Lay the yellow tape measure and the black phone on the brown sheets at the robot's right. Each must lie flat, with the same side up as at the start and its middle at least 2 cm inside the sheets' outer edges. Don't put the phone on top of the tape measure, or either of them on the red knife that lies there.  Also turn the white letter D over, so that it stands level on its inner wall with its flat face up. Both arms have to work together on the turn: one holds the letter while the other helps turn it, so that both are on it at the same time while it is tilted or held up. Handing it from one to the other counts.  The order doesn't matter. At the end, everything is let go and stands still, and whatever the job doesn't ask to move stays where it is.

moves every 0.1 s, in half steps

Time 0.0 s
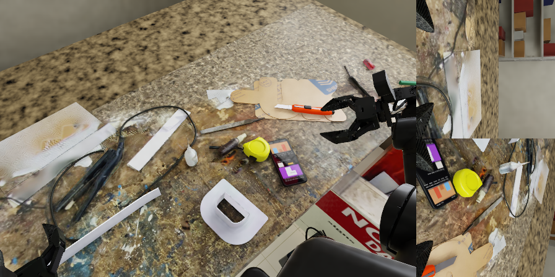C556 R580658370422559521525500597095e615639275 L387658289441526576579501561095e483653179

R490500503501496498500e504498505
R467498510504488495500e510490520
R434496517506476489500e517480541
R407500516508464483500e522468560
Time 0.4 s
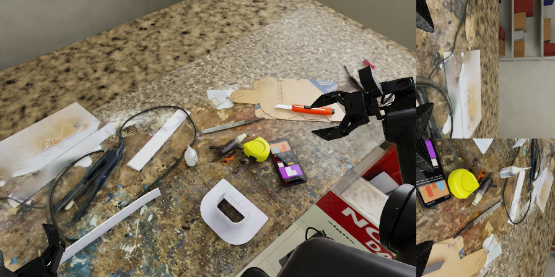C556 R570658373423562514514496599095e617636281 L387658289441526576579501561095e483653179

R390510509509456479500e525456572
R388524495507452475500e526448578
R397538479504452472500e522440580
R414552467502452471500e519436577
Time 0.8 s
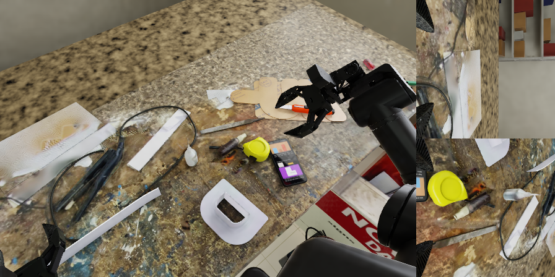C556 R548664371433574493480492598095e622626295 L387658289441526576579501561095e483653179

R439564455500456470500e514434571
R463568454500462470500e511436561
R486562456498468473500e507444550
R500550464499478479500e502456537
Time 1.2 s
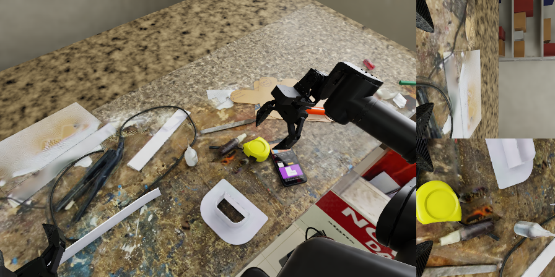C556 R541675363450584479457497590095e623615306 L387658289441526576579501561095e483653179

R505530481500488487500e501472521
R504514488499494494500e500488510
R502504497
hold
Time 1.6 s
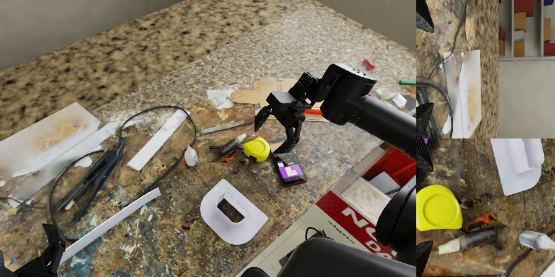C556 R542678361456587477453500588095e624612309 L387658289441526576579501561095e483653179

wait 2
R497512498
R490524497
R487528497
R488520499
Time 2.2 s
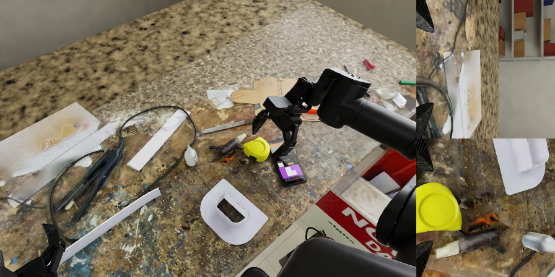C556 R540683360456587476453500588095e623613309 L387658289441526576579501561095e483653179

R490520497
R491522498
R494514498
R494504501500500500468
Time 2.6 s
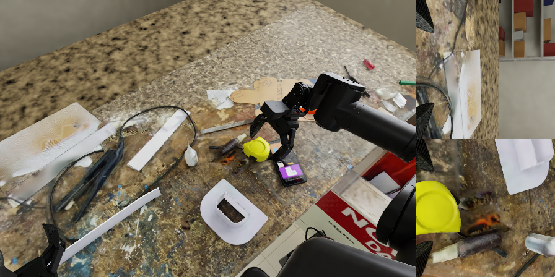C556 R539686359456587476452500588093e622614309 L387658289441526576579501561095e483653179

R496500502500500500467
R499500502500502500472
R500500503500502500486
R499500502500500500490
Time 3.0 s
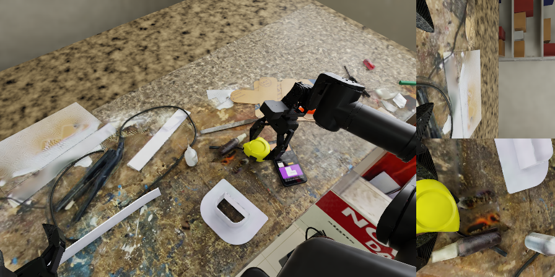C556 R539686359456587476453500588074e621614309 L387658289441526576579501561095e483653179

R499500502500500500490
R500500500500500500490
R500488500
R500478500
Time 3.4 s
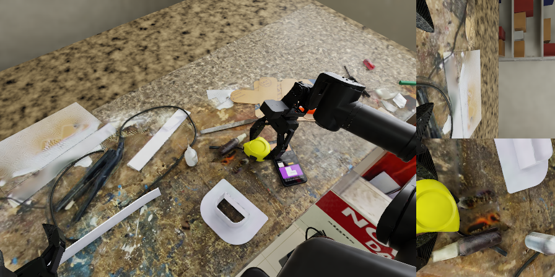C556 R539685360456587476453501588074e622614309 L387658289441526576579501561095e483653179

R497470500
R497468500
R498468499
R500466500
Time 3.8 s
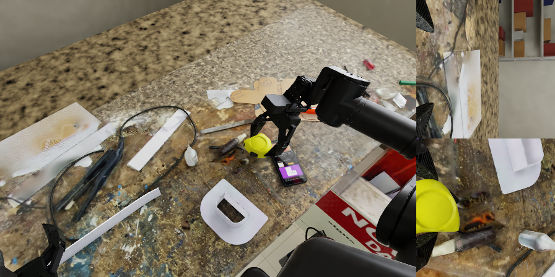C556 R539680360456587476453501588074e622612310 L387658289441526576579501561095e483653179

R500466500
R497468500
R498480499
R498490499
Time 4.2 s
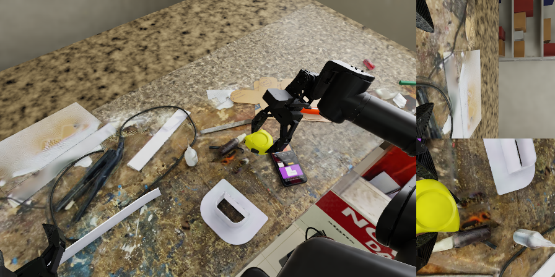C556 R539675360456587476453500588074e623611310 L387658289441526576579501561095e483653179

hold
R498496499
R498496499
R498496499
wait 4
R500500510502504501490e499500502
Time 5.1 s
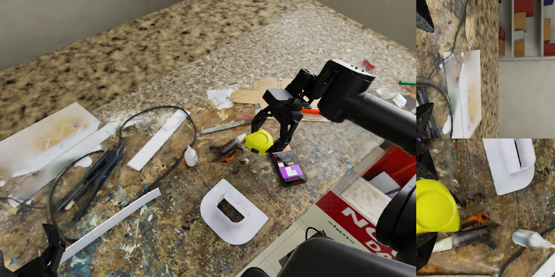C556 R539675360456587476453500588074e623611310 L387658289441526576579501561095e483653179

R498502536500514503490e492502507
R498504574502528504490e484502518
R502502612501542506490e475500526
R511498640502552507490e469496534
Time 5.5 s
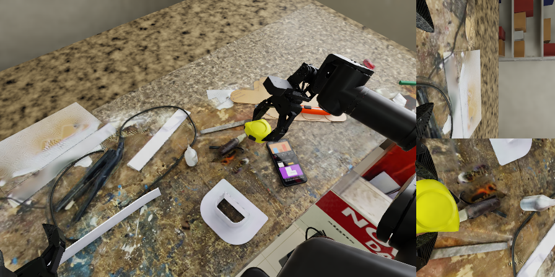C556 R539676376449585487475499597074e620611314 L387658289441526576579501561095e483653179

R527496662504562505490e465492536
R545492671504568505490e461488541
R567490672502572504490e461484541
R590488662502572501490e461478541
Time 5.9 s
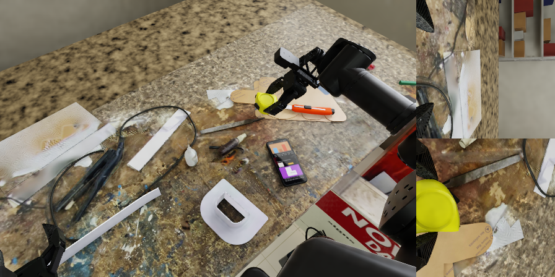C556 R551677409448584514524499597074e613608321 L387658289441526576579501561095e483653179

R606486645501572498490e464474538
R614484621498570499490e468470536
R615484593498564499490e471470531
R609484569497556498490e477472523
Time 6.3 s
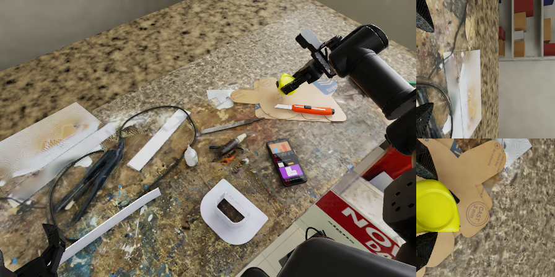C556 R572676429460585534563499578074e607604327 L387658289441526576579501561095e483653179

R594488545496546499490e481474521
R572490528497534500490e487480513
R545492514498520499490e494488508
R518496506498508499490e498494503
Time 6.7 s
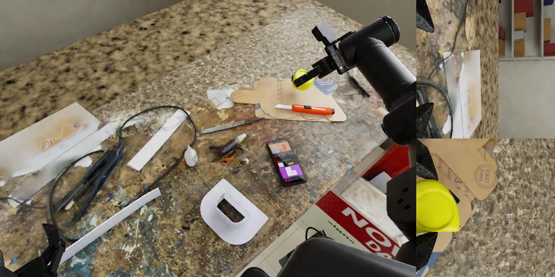C556 R588675435470587540580500559074e604600330 L387658289441526576579501561095e483653179

R504498505
R502498504
hold
hold
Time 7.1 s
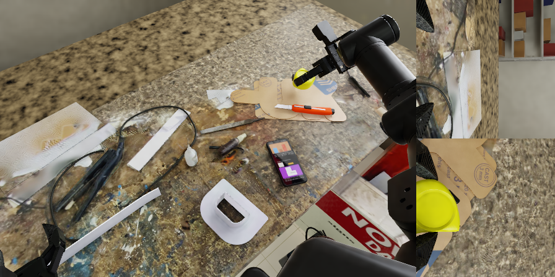C556 R588674436471587540581501559074e603599330 L387658289441526576579501561095e483653179

hold
R500512500
R500524500
R500534500
R500522500
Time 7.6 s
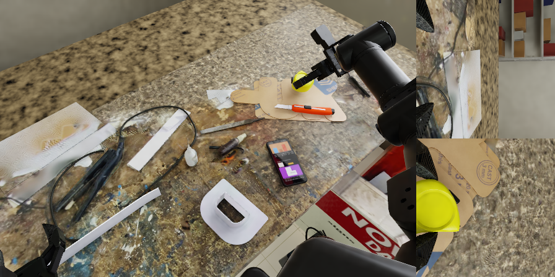C556 R588679436471587540581500559074e602601331 L387658289441526576579501561095e483653179

R497518500500498500490
R499520502
R498528499
R497520498
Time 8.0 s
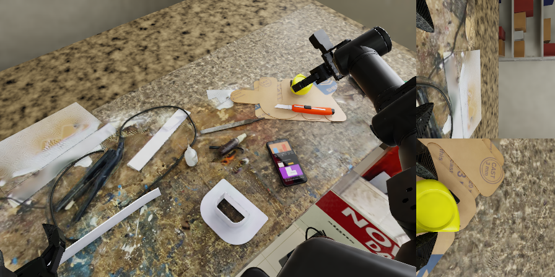C556 R588683436471587540580500560074e599602331 L387658289441526576579501561095e483653179

R496514499
R497512500
R498508499500500500522
R498502499500500500522
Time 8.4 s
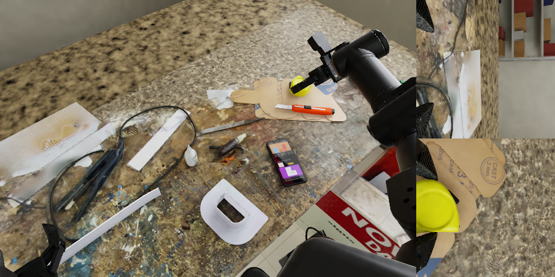C556 R587684436470587540580500560081e598603331 L387658289441526576579501561095e483653179

R501502498500500500518
R504504498500500500509
R504502498
R504502498
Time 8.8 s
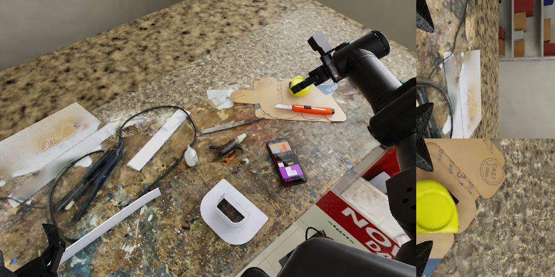C556 R587684436470586540580500560095e599603331 L387658289441526576579501561095e483653179

R503502500
hold
R500490500
R500476500
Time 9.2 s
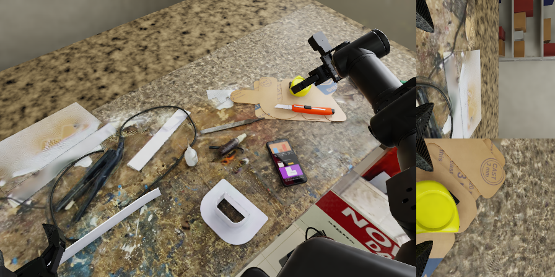C556 R587683436470587540580501560095e599602331 L387658289441526576579501561095e483653179

R502478501
R504478501
R501476498
R502470501
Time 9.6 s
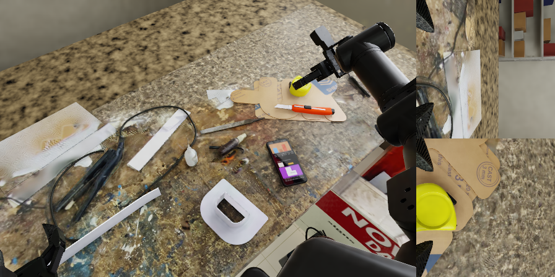C556 R588678436470587540580500560095e602601330 L387658289441526576579501561095e483653179

R502474501
R502486501
R502496501
hold
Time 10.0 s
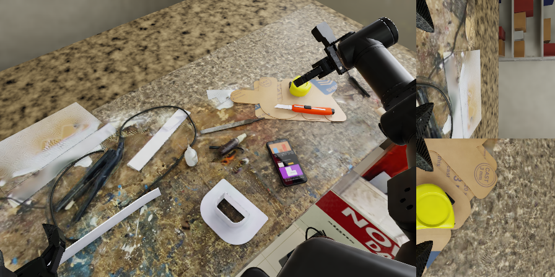C556 R588676436470587540580500560095e603600330 L387658289441526576579501561095e483653179

hold
R502498501501498496500e500498500
R508488509504492488500e504496501
R514472518511482476500e508490499
R515456527517474465500e514484498
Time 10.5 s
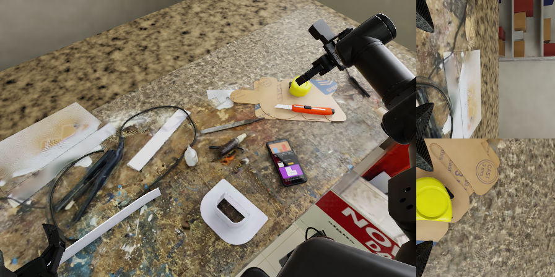C556 R590672439477588542574487566095e604598330 L387658289441526576579501561095e483653179

R517448531519466452500e517480498
R513442533522458441500e518474499
R495436529523450437500e522470497
R483434522522444431500e526468495
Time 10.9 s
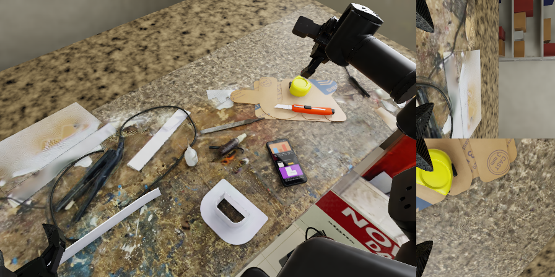C556 R591659445500585553537451579095e608593330 L387658289441526576579501561095e483653179

R465446509522438429500e528466494
R449460491519432426500e530462490
R439484468515428425500e531458489
R432510440508426428500e531458486
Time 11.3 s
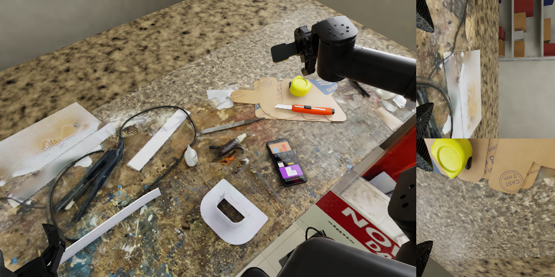C556 R582652445511574566475437574095e613587328 L387658289441526576579501561095e483653179

R431530416504426432500e533456483
R437554388499426436500e533456480
R449576360494428440500e531456479
R464582341490432447500e531454476
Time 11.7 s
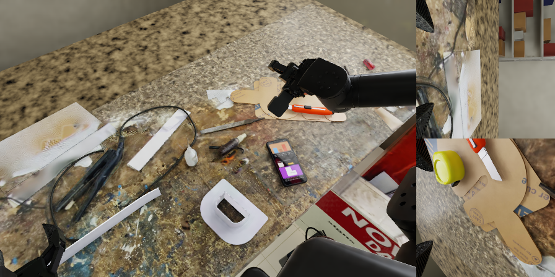C556 R566662420504568573414466537095e620577324 L387658289441526576579501561095e483653179

R478588322484436455500e530454475
R490582313481442463500e528456474
R499566315482448468500e524458473
R504550324481454475500e520460475
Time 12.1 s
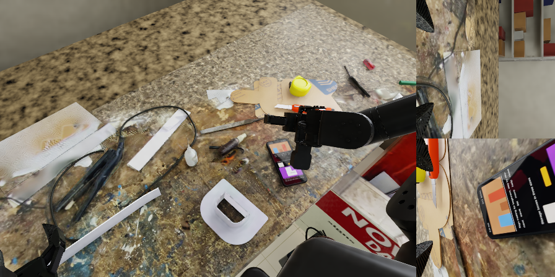C556 R563676384494576565400492499095e625569319 L387658289441526576579501561095e483653179

R508540335481462483500e518464476
R508528355484470488500e514470478
R505516382486476492500e511476483
R504510412489482494500e508482486
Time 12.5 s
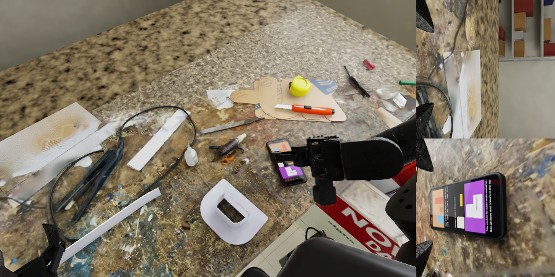C556 R563681357487583555402499479095e628563315 L387658289441526576579501561095e483653179

R505504448495490496500e505490491
R503502477e502496497
R502500494
hold
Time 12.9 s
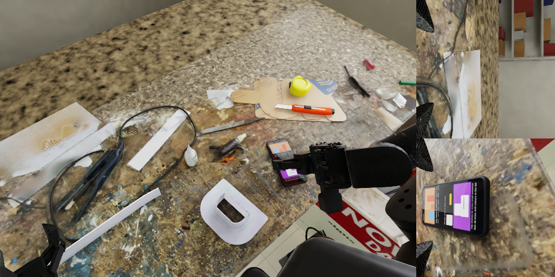C556 R564681353487584553403500476095e628563314 L387658289441526576579501561095e483653179

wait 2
R499512502
R498522506498502499500
R498530509
R497528510
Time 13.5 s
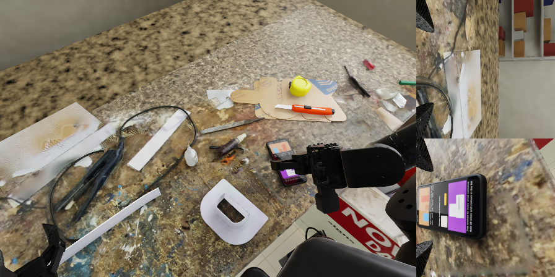C556 R564685354488584553403500477095e628566316 L387658289441526576579501561095e483653179

R495528509500502500500
R497530508
R499520502499500502472
R500508500499500502472
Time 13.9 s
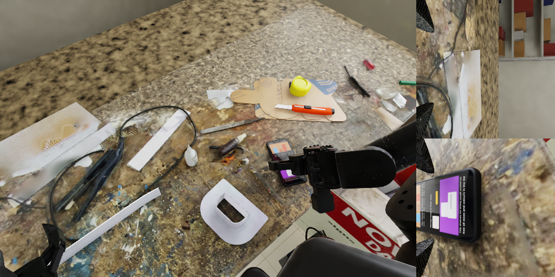C556 R563689356487584553403500477087e627570317 L387658289441526576579501561095e483653179

R500502500500500500476
R501502498500500500486
R501502498500500500486
R500502500500500500486
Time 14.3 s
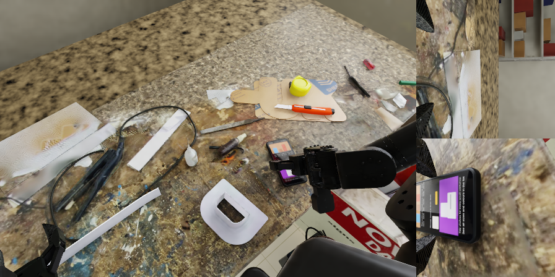C556 R563689356487584553403500477082e627569317 L387658289441526576579501561095e483653179

R500490500
R500478500
R499474502
R495470506
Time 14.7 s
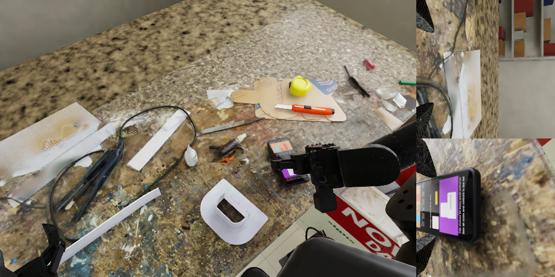C556 R564686355488584553403500477082e627566316 L387658289441526576579501561095e483653179

R496466505
R496464505
R495462506
R494474505
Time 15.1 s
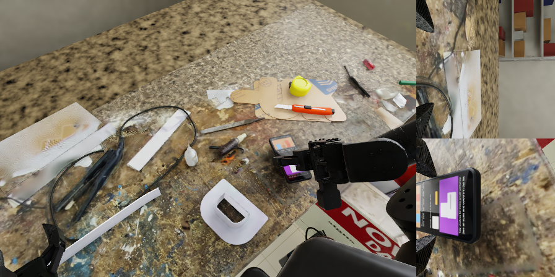C556 R564681355488584553403500477082e628562314 L387658289441526576579501561095e483653179

R494472505
R496470502
R496464505
R495464506
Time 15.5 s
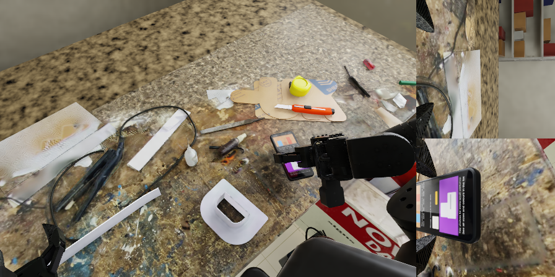C556 R564676355488584552403500477082e629558312 L387658289441526576579501561095e483653179

R495472506
R495484506
R495494504
R494496501
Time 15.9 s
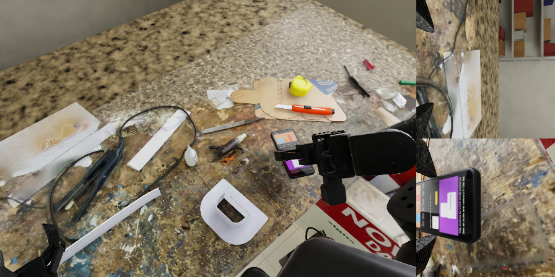C556 R564674355488584553403500477082e630556311 L387658289441526576579501561095e483653179

R496496502
R496496502
R498496503
hold
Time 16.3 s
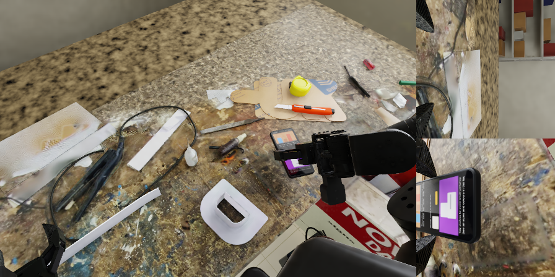C556 R563673355487584553403500477082e630556311 L387658289441526576579501561095e483653179

hold
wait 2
R501502506e499504502
R502504524502502497490e498512506
R504506554506504495490e496524515
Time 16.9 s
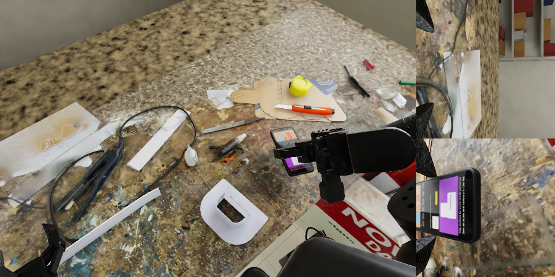C556 R564674357488584554403501478082e630557311 L387658289441526576579501561095e483653179

R500508578509506495490e494534521
R502508600512508494490e490544525
R497506619514510495490e485550529
R496500633514514495490e480556533
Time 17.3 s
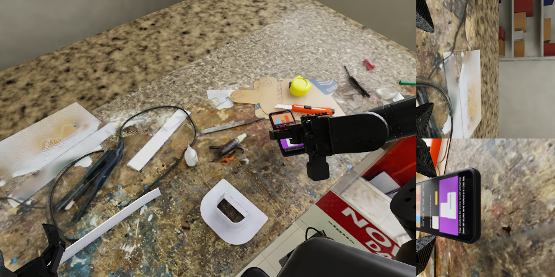C556 R565675379497579561401508485082e627566316 L387658289441526576579501561095e483653179

R493494641514518498490e475562536
R489488643513520500490e466564537
R487482641512524501490e458564538
R485478635510526503490e451564538
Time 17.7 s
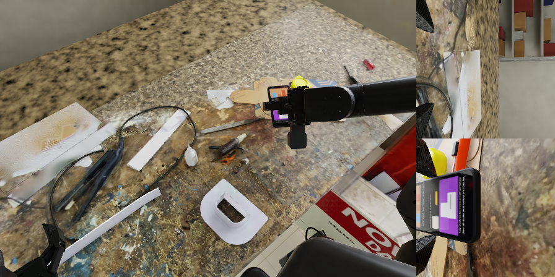C556 R565673408508574567400510501082e620578324 L387658289441526576579501561095e483653179

R483478621506528505490e445562539
R482482605502528507490e440558535
R484486589498528509490e437552532
R486496567493528510490e435546528
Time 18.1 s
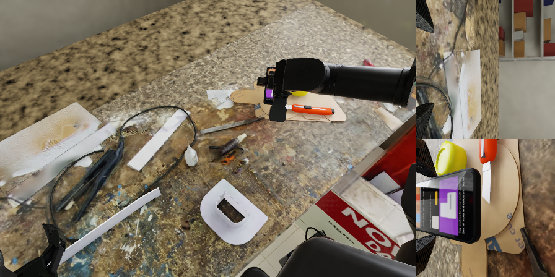C556 R563670427518574564402506521082e609589330 L387658289441526576579501561095e483653179

R483500552491526511490e433540524
R478504539489524511490e436534521
R479510524487520510490e441528518
R479510514490518510490e449522514
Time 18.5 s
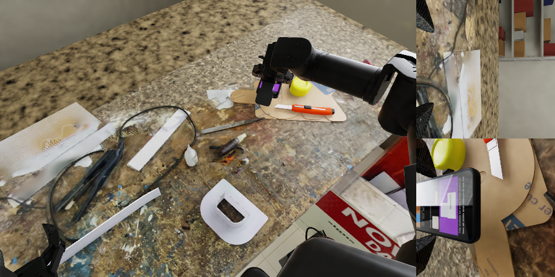C556 R560671434523580555407501536082e597595334 L387658289441526576579501561095e483653179

R484512505491514508490e458516508
R484510501491508505490e468510506
R490506500495506504490e479506504
R494502501e490502503
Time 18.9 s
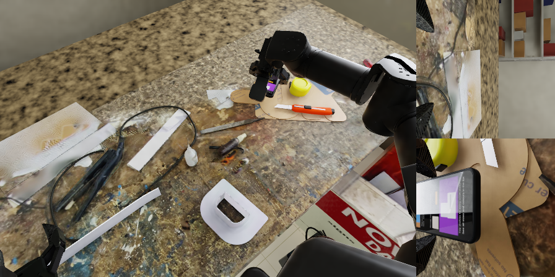C556 R558672435523583550409500541082e592597335 L387658289441526576579501561095e483653179

hold
hold
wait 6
R500512500
R500524500
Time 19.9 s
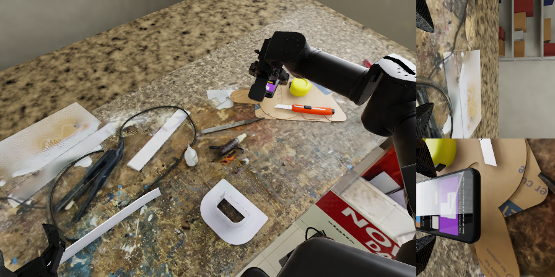C556 R558674435523584550409499542082e591598335 L387658289441526576579501561095e483653179

R500532497
R502524497
R502524497
R502528501
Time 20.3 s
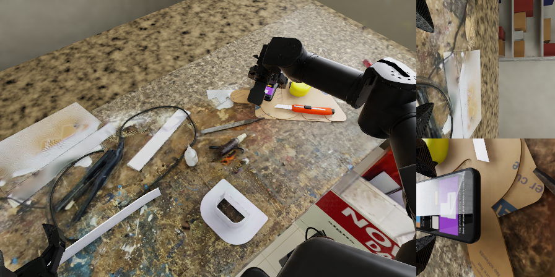C556 R558678435523584550409499542082e590599335 L387658289441526576579501561095e483653179

R501534498
R502524497
R501524498
R503528500
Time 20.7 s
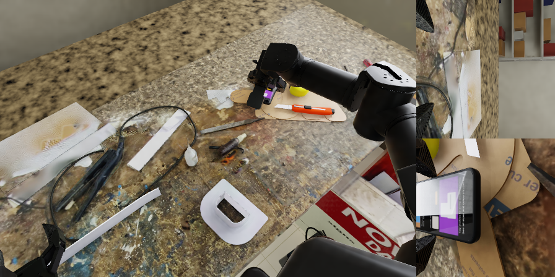C556 R558682435523584550409499542082e588601335 L387658289441526576579501561095e483653179

R502534497
R501526498
R501518498
R501510498498500499514
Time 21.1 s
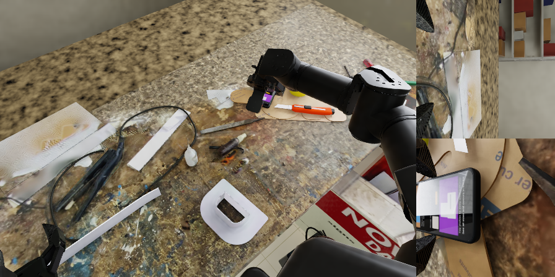C556 R558687435523584550409500542082e586603335 L387658289441526576579501561095e483653179

R501506498498500499514
R500502500500500500512
R498502499500498500506
hold
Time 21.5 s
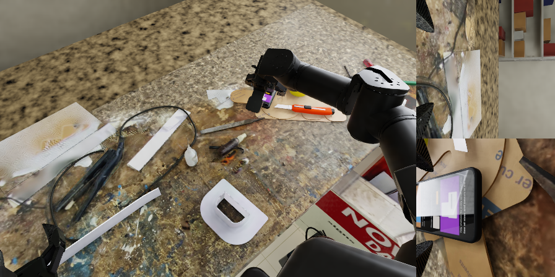C556 R558687435523584550409500543095e586603335 L387658289441526576579501561095e483653179

hold
hold
hold
R503490500
R503478500
